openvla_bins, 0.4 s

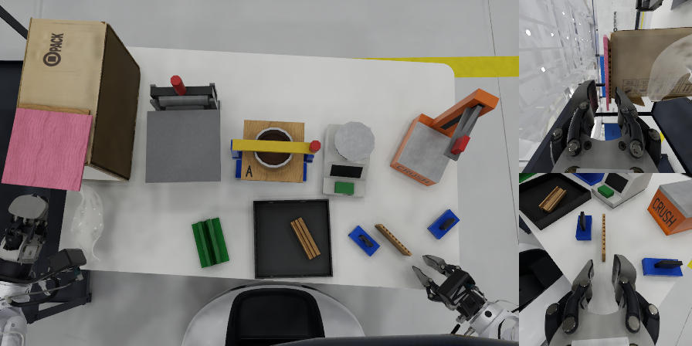R 378 213 908, -63 -58 53, 72 -68 11, 30. L -419 52 736, 26 -95 18, 0 18 98, 28. Camera 983, 0 -17 -99

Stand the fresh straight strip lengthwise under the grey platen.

113 114 140 128 128 128 66 126 111 132 130 127 126 63
